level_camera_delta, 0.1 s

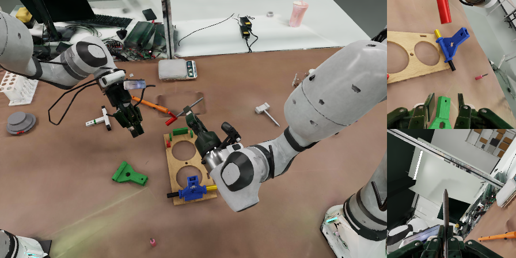R -20 605 552, -45 -12 89, 38 87 31, 7. L -198 690 530, 45 59 -68, -27 -63 -73, 37. Camera 857, 0 79 62, 100 0 0

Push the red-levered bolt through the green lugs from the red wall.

R501499498500500500493 L514487536474493491499
